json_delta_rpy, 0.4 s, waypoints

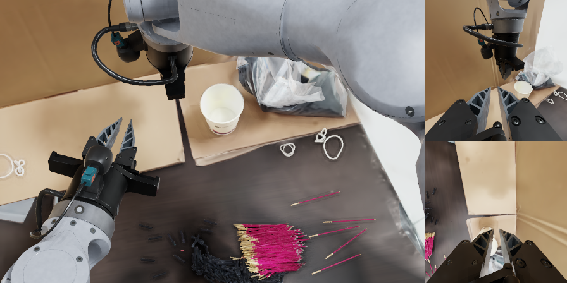R 532 4 156, 14 2 -99, 99 0 14, 9. L 423 81 212, 90 -32 -29, -36 -93 -10, 12. Camera 100 7 845, 41 -6 -91, -16 -99 0

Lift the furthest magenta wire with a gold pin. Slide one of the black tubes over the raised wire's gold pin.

{"right": {"position": {"x": 15.5, "y": -12.2, "z": 8.3}, "rotation": {"roll": -0.1, "pitch": -2.5, "yaw": -2.0}}, "left": {"position": {"x": -0.1, "y": 0.1, "z": 0.1}, "grip": 0.13}}
